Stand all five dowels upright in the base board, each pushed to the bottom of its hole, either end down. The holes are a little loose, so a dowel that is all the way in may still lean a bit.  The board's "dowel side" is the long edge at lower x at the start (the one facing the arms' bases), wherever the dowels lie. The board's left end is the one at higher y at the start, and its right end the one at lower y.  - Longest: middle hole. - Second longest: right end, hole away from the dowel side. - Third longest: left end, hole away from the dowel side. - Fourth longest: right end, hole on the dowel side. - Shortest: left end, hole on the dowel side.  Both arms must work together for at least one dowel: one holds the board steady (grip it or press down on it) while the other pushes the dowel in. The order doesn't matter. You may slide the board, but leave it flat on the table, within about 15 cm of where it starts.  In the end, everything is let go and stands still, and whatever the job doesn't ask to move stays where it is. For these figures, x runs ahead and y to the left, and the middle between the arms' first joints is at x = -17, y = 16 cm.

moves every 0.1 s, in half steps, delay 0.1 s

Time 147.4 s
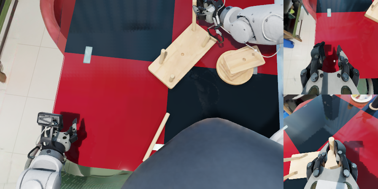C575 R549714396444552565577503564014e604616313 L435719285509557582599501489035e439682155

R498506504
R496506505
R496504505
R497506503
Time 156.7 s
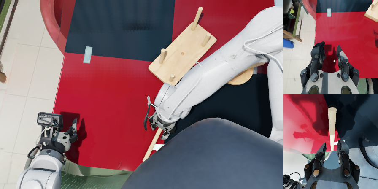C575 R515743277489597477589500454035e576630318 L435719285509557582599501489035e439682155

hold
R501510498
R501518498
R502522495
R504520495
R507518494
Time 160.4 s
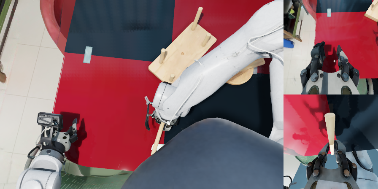C575 R519737286499600493595499469014e574622318 L435719285509557582599501489035e439682155

R512452571525480498490
R514458567523484497490
R514464558521486498490
R515466561520486500490
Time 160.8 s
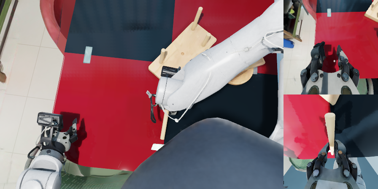C575 R523729300502599510599500483014e578615317 L435719285509557582599501489035e439682155

R516466564520484500490
R517464566522486501490
R507476538513492501490e507466488
R509478539513492501490e506464487
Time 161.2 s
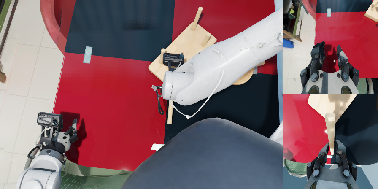C575 R526723311501597523600501493014e584611315 L435719285509557582599501489035e439682155

R512470558520486500490
R517468566520486500490
R510478542512492503490
R509478543512492503490e507464484
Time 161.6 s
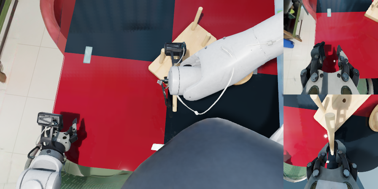C575 R529719321499594534600500502014e587606313 L435719285509557582599501489035e439682155

R512474558516486503490e504456480
R514468572523484502490
R509480543514492502490
R508482541512492503490
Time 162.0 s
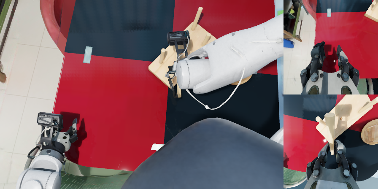C575 R532714334494589546599501512014e589600310 L435719285509557582599501489035e439682155

R507478558517486505490e509474484
R512476567519488506490e509472484
R514474572524486504490
R511476575525486507490
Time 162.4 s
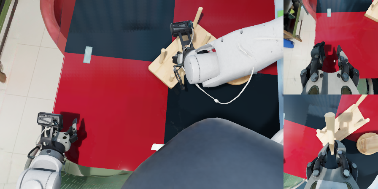C575 R533711345486582555598502522014e592597308 L435719285509557582599501489035e439682155

R510482561519490506490
R508486560521488507490
R504486561522486510490
R509492550516490507490
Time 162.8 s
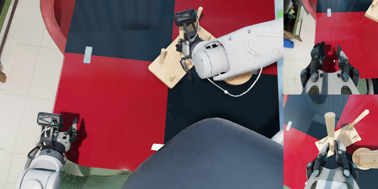C575 R535707358476571566595502533014e594597308 L435719285509557582599501489035e439682155

R506498540515492506490
R504500537515492506490
R504502530511492505490
R502502525509494504490e515518506
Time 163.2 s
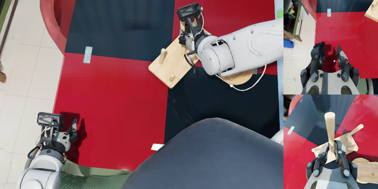C575 R535706366468563571592502540014e596599309 L435719285509557582599501489035e439682155

R502500516507498503490e514516504
R500502511507498505490
R495502511507494505490
R499504513507494505490
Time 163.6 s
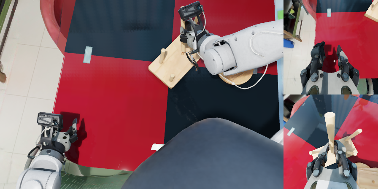C575 R536707369465558573591502542014e597602310 L435719285509557582599501489035e439682155

R501504512507496505490
R501506512505498504490
R501506512505496504490
R499502508505496504490
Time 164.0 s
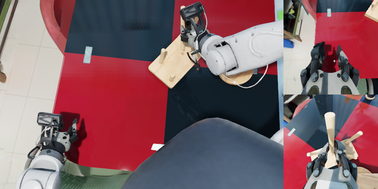C575 R536708371460554574589503546014e597605311 L435719285509557582599501489035e439682155

R500500504
hold
R498496504
R497498501
R497498501
hold
R497496501
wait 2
R504518491
R512536479
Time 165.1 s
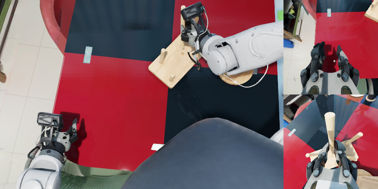C575 R536709372458552575588503547014e598606311 L435719285509557582599501489035e439682155

R516544474
R512538477
R504526486
R503520493
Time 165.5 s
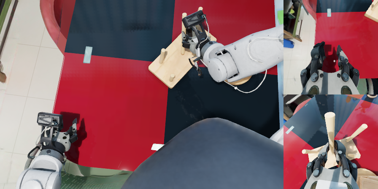C575 R538714369458551575588503547014e598610313 L435719285509557582599501489035e439682155

R500510500
R499506502
R498504504
R498504505
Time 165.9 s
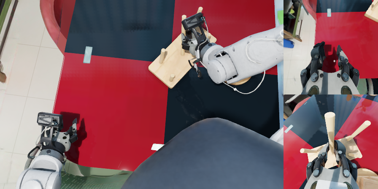C575 R538717368458552575588503547014e597612314 L435719285509557582599501489035e439682155

R498506505
R498508504
R502506496504500502490
R505504489509502504490
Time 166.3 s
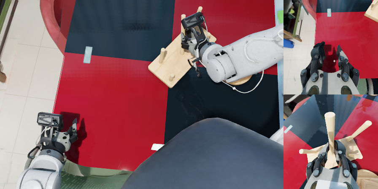C575 R537718369458551575588504547014e597614314 L435719285509557582599501489035e439682155

R510504478516502507490
R512506473516500509490
R514510473512500507490e522540501
R510510483507500503490e517526501
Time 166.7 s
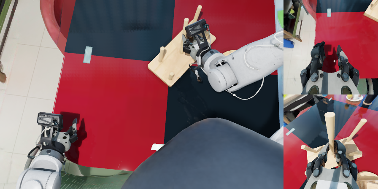C575 R539717366455539581588503547014e598619315 L435719285509557582599501489035e439682155

R509510484505502504490
R508506486507502505490
R506506485507500503490
R506508485507500503490
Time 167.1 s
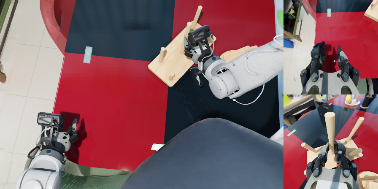C575 R540717364455532583588503547014e600624315 L435719285509557582599501489035e439682155

R507506488507500503490
R507506488507500503490
R506506492
R502506495e518512495
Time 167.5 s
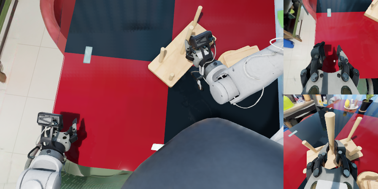C575 R541717362454526585588503547014e601628315 L435719285509557582599501489035e439682155

R501504498e518508495
R504504500
R503504499
R503504499
